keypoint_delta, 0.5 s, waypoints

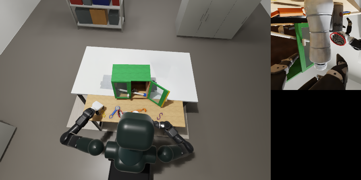R 67 1154 372, -73 2 69, -69 -6 -72, 81, tips 23 47 203, 20 144 199, 3 69 135, -20 76 137, -43 84 138. L -295 1244 461, 15 99 -7, 37 0 93, 46, tips 5 79 186, 9 146 182, 20 97 133, 42 104 129, 65 111 125. Camera 1277, 2 87 49, 100 -2 0

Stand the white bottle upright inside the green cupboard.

R488504506495490500493501485t500501500i500499500 L500500500498500495502500504t500499500i500501500
